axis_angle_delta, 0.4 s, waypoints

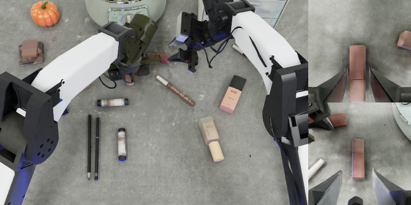R 535 -64 47, 15 66 -73, 99 -11 11, 38. L 490 56 15, 35 8 -93, 20 -98 -1, 29. Camera 21 -10 703, 48 0 -88, -1 -100 0

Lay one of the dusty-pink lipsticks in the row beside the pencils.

right position: 0.0 0.0 0.0; rotation: 0.42 0.18 -0.89 0.1; gripper: 4.0
left position: 0.1 0.0 0.1; rotation: -0.66 -0.30 -0.69 0.3; gripper: 0.0
